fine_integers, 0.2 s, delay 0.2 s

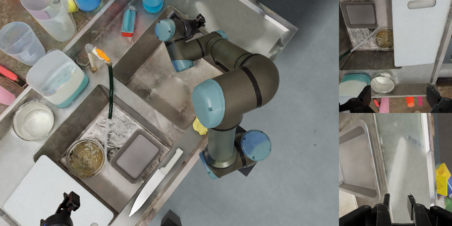R 476 -551 389, -10 -67 -74, -16 -72 68, 31. L 374 310 701, 50 0 -87, 2 100 1, 88. Camera 171 46 1575, 14 -17 -98, -78 -63 0
47640,-55124,38912,23867,-2413,-468,3105,37371,31008,70104,357,26158,61,8759

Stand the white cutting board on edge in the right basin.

41810,-65574,41616,25414,-5006,-1442,3125,37371,31008,70104,358,26158,61,8760
